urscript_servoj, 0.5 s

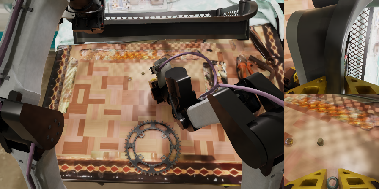R joints 27 114 43 41 -1 -2, 418 -12 36, 76 42 -50, 49 -87 1, 11. L joints -14 116 134 -84 -6 -102, 439 141 284, 43 0 -90, 90 -1 43, 15. Camera -1 -2 705, 48 5 -88, 2 -100 -4
servoj([0.4762, 1.9977, 0.7529, 0.7221, -0.0228, -0.0263]) # right
rq_move(225) # right
servoj([-0.2364, 2.0214, 2.3463, -1.4653, -0.1024, -1.7771]) # left
rq_move(214) # left

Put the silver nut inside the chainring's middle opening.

servoj([0.6431, 1.7955, 0.5455, 0.7029, 0.1029, 0.0566]) # right
rq_move(242) # right
rq_move(233) # left
